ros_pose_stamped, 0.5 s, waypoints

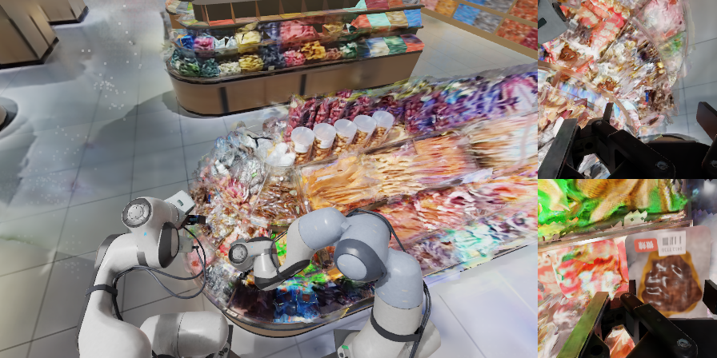R 318 157 92, 24 -5 -97, -92 30 -24, 68. L 344 367 443, 45 -1 -89, -3 100 -3, 88. Camera -94 57 1214, 65 2 -76, 4 -100 0
right_pose: {position: {x: 0.3176, y: 0.1574, z: 0.0916}, orientation: {x: -0.586, y: 0.801, z: -0.091, w: 0.082}}
right_gripper: {position: 0.0678}
left_pose: {position: {x: 0.3440, y: 0.3668, z: 0.4433}, orientation: {x: -0.015, y: 0.972, z: -0.009, w: 0.232}}
left_gripper: {position: 0.0880}

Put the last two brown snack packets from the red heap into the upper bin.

right_pose: {position: {x: 0.3165, y: 0.1554, z: 0.0932}, orientation: {x: -0.516, y: 0.848, z: -0.085, w: 0.088}}
right_gripper: {position: 0.0682}
